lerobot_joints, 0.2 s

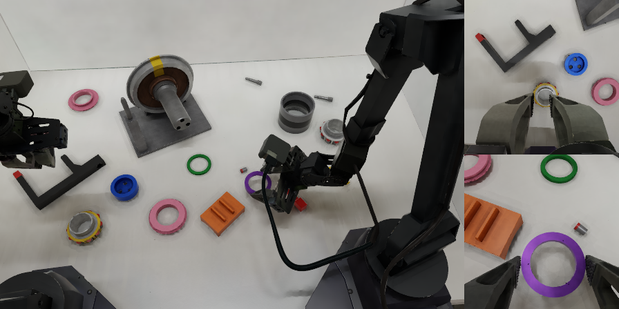R joints 15 23 67 -42 -45 -2, 242 -117 49, 37 61 -70, 86 -52 1, 61. L joints 1 -21 46 0 55 1, 260 294 205, 16 1 -99, -2 -100 -1, 19. Camera -119 -3 715, 56 -8 -83, -15 -99 -1
{"right_j1.pos": 14.9, "right_j2.pos": 23.1, "right_j3.pos": 66.7, "right_j4.pos": -42.1, "right_j5.pos": -44.6, "right_j6.pos": -2.1, "right_grip.pos": 91, "left_j1.pos": 1.3, "left_j2.pos": -20.7, "left_j3.pos": 45.8, "left_j4.pos": -0.1, "left_j5.pos": 54.8, "left_j6.pos": 1.0, "left_grip.pos": 28}

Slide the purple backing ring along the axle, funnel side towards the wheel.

{"right_j1.pos": 14.9, "right_j2.pos": 22.7, "right_j3.pos": 66.9, "right_j4.pos": -42.3, "right_j5.pos": -44.4, "right_j6.pos": -1.1, "right_grip.pos": 30, "left_j1.pos": 1.3, "left_j2.pos": -20.7, "left_j3.pos": 45.8, "left_j4.pos": -0.1, "left_j5.pos": 54.8, "left_j6.pos": 1.0, "left_grip.pos": 27}
